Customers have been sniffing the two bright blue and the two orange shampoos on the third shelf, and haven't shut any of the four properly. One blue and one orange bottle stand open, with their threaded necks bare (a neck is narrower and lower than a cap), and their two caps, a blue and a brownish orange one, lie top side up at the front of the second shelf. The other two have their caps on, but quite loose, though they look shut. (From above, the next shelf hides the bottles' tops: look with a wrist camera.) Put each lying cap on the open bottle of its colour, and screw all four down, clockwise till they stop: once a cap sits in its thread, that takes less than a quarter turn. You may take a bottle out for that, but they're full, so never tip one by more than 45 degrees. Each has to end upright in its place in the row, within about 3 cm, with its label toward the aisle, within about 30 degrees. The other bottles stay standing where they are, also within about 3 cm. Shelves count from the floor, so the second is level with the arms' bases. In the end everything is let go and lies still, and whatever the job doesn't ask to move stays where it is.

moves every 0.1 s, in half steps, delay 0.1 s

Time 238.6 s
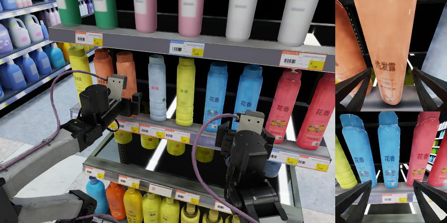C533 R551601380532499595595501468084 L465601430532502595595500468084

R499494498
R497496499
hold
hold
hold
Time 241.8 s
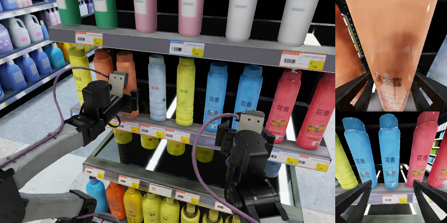C533 R551600380531499595595501469084 L465600435532503595595500468062

R475516502482480495500 L498502501500498500460
R460526500475470493500 L501498497496500501460
R448530500470460493500 L506494494495502504460
R441528498468454493500 L499510469489506506490
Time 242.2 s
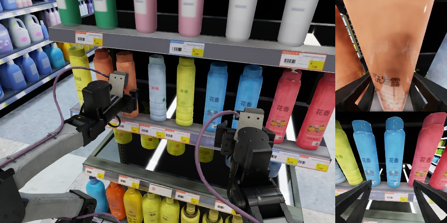C533 R548598378523503597597498477084 L466600435532503595595501468058

R437528499467450494500 L489526447487508506490
R435532502468452493500 L481526420489512506490
R435534502469454495500 L479526406491516505490
R441534500471458495500 L484524409492520502490
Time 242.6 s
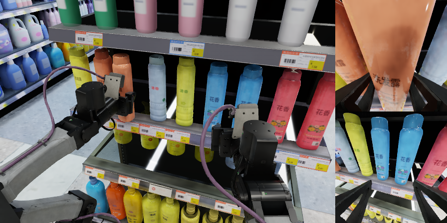C533 R542598377505513599600493496084 L462600427534506594594501466058

R444528497471458495500 L503522409494530502490
R446524494471456495500 L517518409497542499490
R454524494476464497500 L520500431503536495490
R447524492476460497500 L532474429515542489490
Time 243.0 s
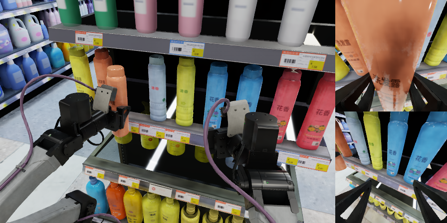C533 R535599376489523597599490514084 L461606413545513588589500455058

R442526489473456496500 L547456422524548484490
R438520488472452496500 L561466420530552482490
R438520488471452495500 L569480426530552482490
R450524487474460498500 L558476444528542483490
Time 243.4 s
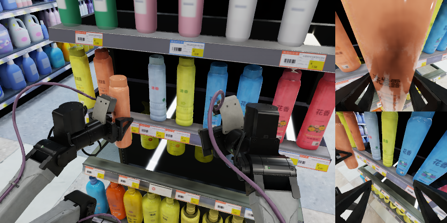C533 R529599375472533590594490533084 L466610404562512578578498438058

R453524485476464497500 L556478457527536481490
R455522483476464497500 L552468460531532478490
R457518484479466498500 L552462460533532473490
R457518484477464499500 L554464460531534473490
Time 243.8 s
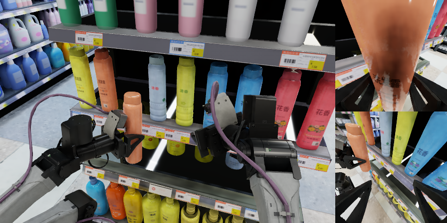C533 R523599374460542581587490548084 L476621397577515563564497423058

R457520482474464498500 L556462463532532469490
R457518482476464497500 L555458462532532469490
R455514485478464497500 L561458455531536465490
R455514485478464497500 L561456455532538463490
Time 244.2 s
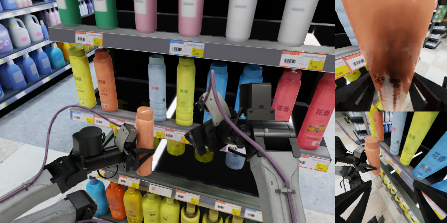C533 R518599373450550571579492561084 L485630392586514549550497414058

R460510487480466498500 L554446460532534461490
R457520497482470497500 L552448458530534461490
R454530506482472497500 L551446456528534462490
R451534511482474497500 L549446455528534462490
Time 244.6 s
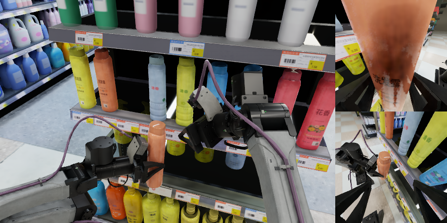C533 R513599374442556560569494572084 L494640388593514535536496407058

R453532523489484499500 L542452461523530466490
R455528529496492501500 L534448468521524468490
R461522529 L523436474521518468490
R471524526 L519422479523514466490
